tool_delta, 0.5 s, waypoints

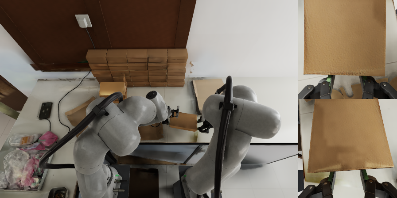R 328 1051 450, -62 77 14, 20 -1 98, 52. L 127 1041 491, 37 93 -2, -16 4 -99, 51. Camera 1099, -1 84 55, 100 2 0

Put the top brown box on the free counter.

R491505529501505496499 L506502534500503503499
